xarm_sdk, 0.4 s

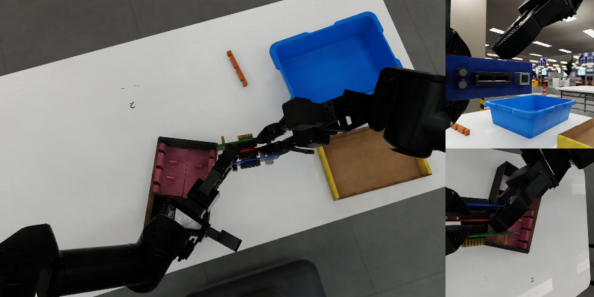R 383 -107 212, 8 67 -74, 99 -11 0, 10. L 396 -45 169, 63 -77 0, 0 0 -100, 45. Camera 209 37 1024, 23 -7 -97, -29 -96 0
right.set_servo_cartesian([382.6, -107.4, 212.0, 179.8, -42.1, 83.6])
right.set_gripper_position(90)
left.set_servo_cartesian([395.7, -45.4, 168.9, -89.7, 0.0, -140.6])
left.set_gripper_position(409)

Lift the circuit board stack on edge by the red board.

right.set_servo_cartesian([381.8, -103.8, 200.7, 180.2, -42.3, 83.1])
right.set_gripper_position(95)
left.set_servo_cartesian([395.8, -45.1, 168.8, -89.8, 0.0, -140.7])
left.set_gripper_position(287)
